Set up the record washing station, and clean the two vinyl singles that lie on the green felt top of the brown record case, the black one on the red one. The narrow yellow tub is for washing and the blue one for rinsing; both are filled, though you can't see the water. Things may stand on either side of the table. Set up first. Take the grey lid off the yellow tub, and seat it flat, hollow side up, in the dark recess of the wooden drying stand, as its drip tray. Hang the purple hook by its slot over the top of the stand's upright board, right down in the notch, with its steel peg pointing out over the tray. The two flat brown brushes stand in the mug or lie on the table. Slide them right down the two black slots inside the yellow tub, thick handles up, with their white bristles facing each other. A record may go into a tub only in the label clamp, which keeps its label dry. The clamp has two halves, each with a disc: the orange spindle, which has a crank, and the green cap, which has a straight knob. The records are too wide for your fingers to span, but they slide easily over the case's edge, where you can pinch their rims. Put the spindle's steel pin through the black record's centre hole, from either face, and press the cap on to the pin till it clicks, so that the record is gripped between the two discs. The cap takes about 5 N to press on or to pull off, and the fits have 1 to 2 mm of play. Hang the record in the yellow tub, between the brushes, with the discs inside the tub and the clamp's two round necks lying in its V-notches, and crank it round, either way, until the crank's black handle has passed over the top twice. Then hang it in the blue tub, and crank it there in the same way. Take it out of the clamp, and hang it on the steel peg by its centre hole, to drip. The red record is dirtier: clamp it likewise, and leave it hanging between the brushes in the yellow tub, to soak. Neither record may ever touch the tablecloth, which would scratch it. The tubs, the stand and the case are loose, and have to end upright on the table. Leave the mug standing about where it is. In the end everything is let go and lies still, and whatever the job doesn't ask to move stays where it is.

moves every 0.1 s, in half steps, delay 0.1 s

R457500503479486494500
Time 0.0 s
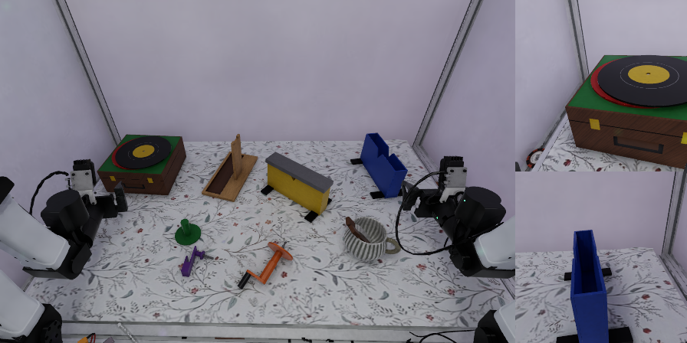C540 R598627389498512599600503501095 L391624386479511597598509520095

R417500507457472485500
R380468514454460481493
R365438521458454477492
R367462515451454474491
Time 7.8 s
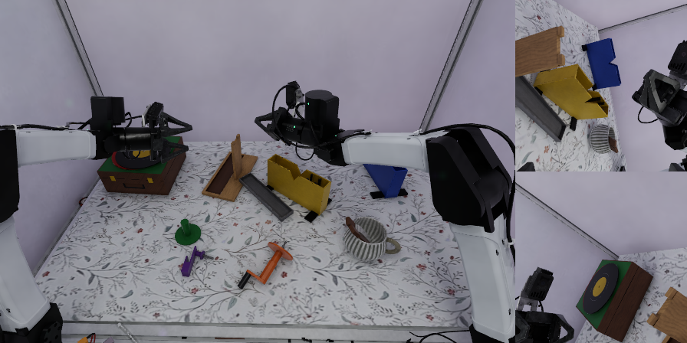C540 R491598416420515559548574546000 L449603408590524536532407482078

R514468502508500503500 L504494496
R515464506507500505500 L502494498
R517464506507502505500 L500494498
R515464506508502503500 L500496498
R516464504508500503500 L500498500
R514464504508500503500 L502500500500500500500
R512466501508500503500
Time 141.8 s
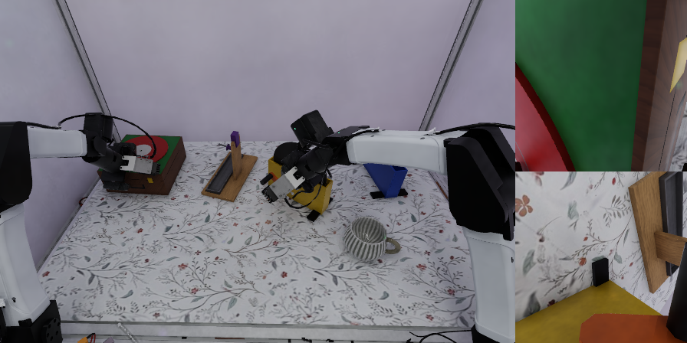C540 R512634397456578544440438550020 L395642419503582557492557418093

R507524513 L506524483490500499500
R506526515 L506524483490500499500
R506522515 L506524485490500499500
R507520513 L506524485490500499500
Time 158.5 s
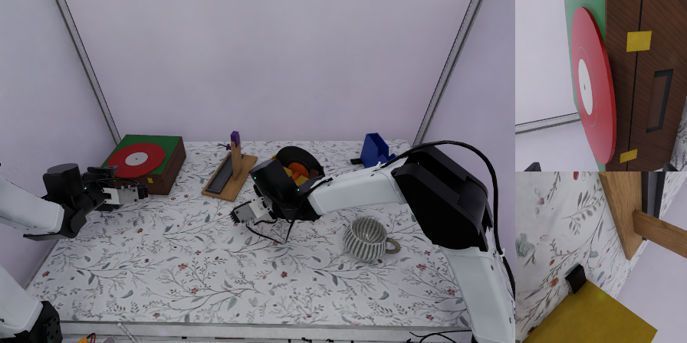C540 R501642395480555581451423540014 L395631400507534594497594466071

R530530467493498491490
R528512469494498495490
R528498467494496499490
R528492465494496501490
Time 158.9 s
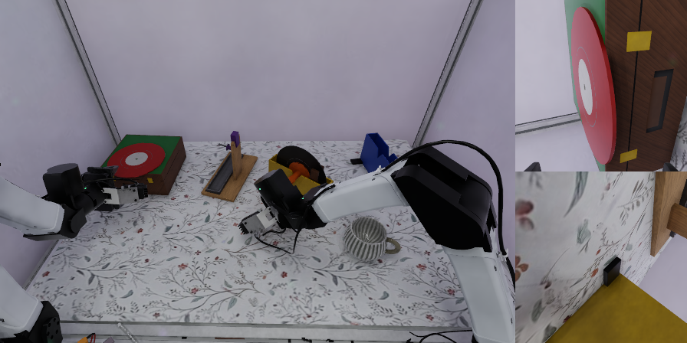C540 R507647392485558580447427543014 L395631400507534594497594466071

R528482465
R526474465498498504490
R522466470499498506490
R519460472501498506490
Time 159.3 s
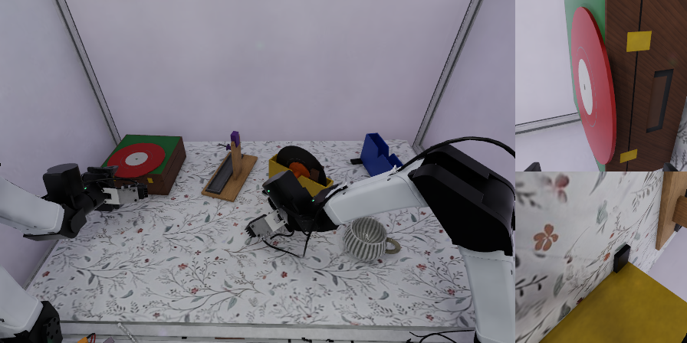C540 R511645388485559579447428544014 L395631400507534594497594466071

R512454479503498508490
R506448483505498509490
R499442490507498511490
R493438495509498511490
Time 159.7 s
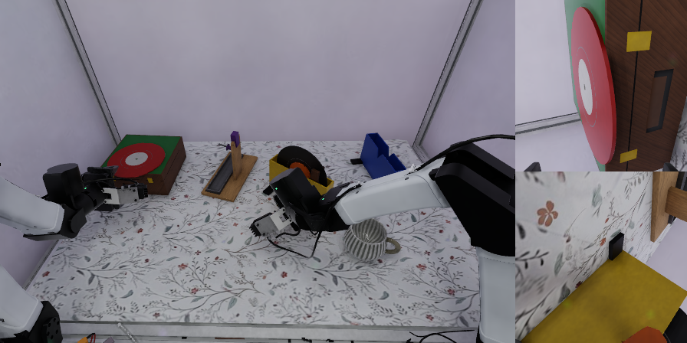C540 R514641385483558580448426543014 L395631400507534594497594466071

R484434502511498513490
R477430507512498515490
R470428517514498516490
R463420528516500518490
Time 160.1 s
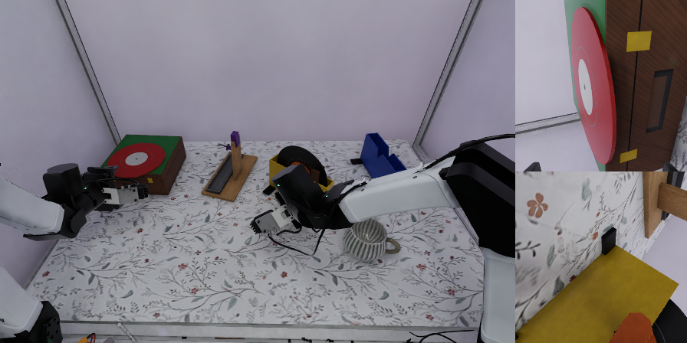C540 R514638385483557580449425543014 L395631400507534594497594466071

R452418537516500520490
R443420544518498520490
R438442545516498518490
R443472540511496511490
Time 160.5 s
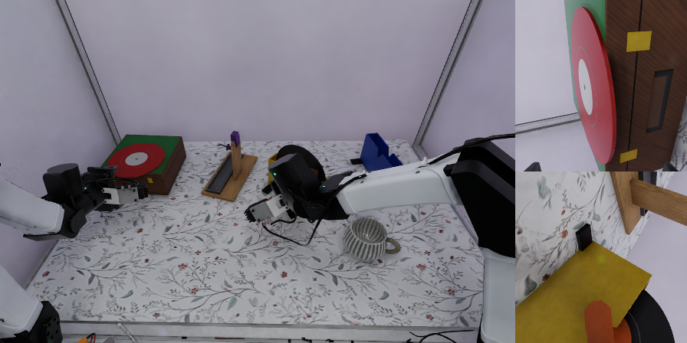C540 R510630389481553582454421540014 L395631400507534594497594466071

R458488529509496507490
R465498524506496505490
R470504519504496504490
R467506520504496502490
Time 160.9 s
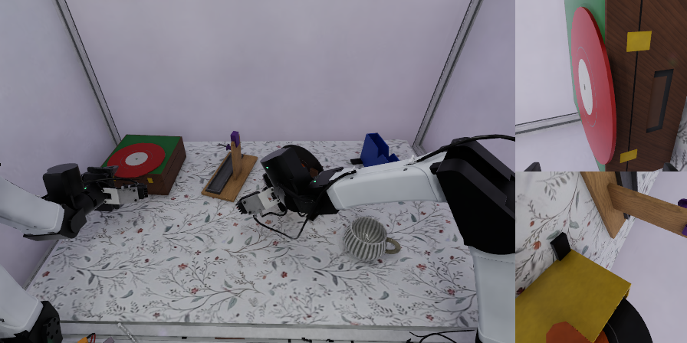C540 R506629393480550584456419538014 L395631400507534594497594466071

R470508519504496502490
R474508513
R479512510
R481516508500496500490
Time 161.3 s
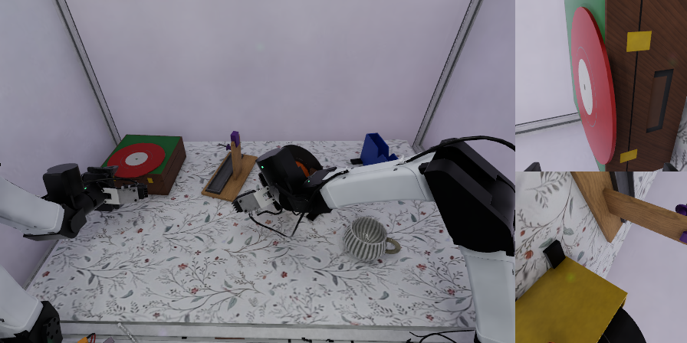C540 R503630395479549584456418537014 L395631400507534594497594466071

R483518510
R485516508
R487514505
R490512503
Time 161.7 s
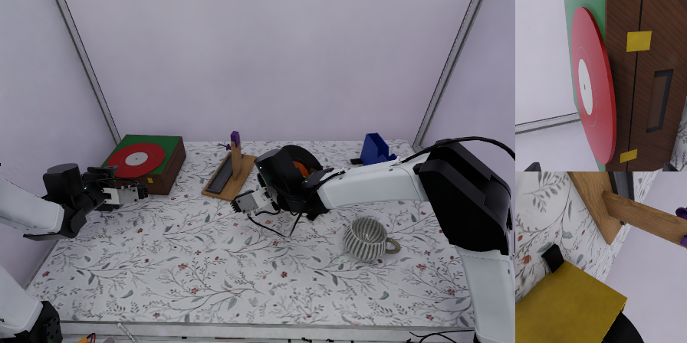C540 R502631395479549585456418537014 L395631400507534594497594466071

R490512503
R490512503
R488512501
R490510501
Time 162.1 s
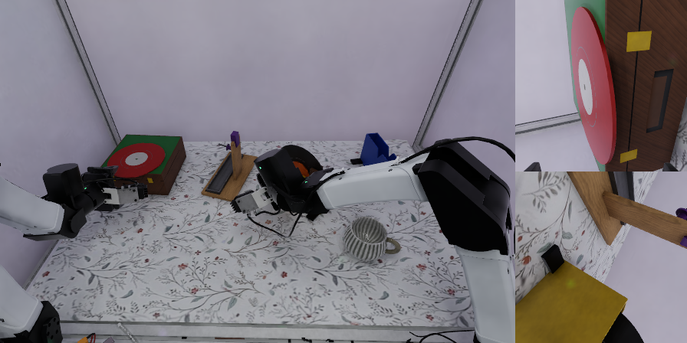C540 R502631396479549585456418537014 L395631400507534594497594466071

R492508501
R496504500
hold
hold
